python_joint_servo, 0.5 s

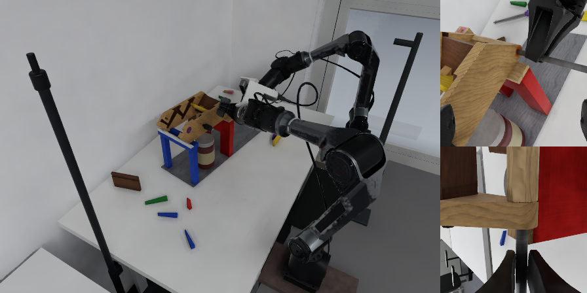R joints 14 98 -61 79 47 -25, 361 -42 186, 31 82 -49, -8 -49 -87, 7. L joints -23 75 -57 -53 33 87, 319 66 256, 54 -65 -53, -84 -39 -36, 88. Camera -27 787 775, 38 -68 -63, -87 -49 0
right.servo_j([0.244, 1.706, -1.071, 1.384, 0.824, -0.429])
right.gripper.move(0.007)
left.servo_j([-0.397, 1.316, -1.003, -0.923, 0.575, 1.517])
left.gripper.move(0.088)

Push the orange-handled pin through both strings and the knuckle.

right.servo_j([0.228, 1.751, -1.138, 1.361, 0.830, -0.406])
right.gripper.move(0.000)
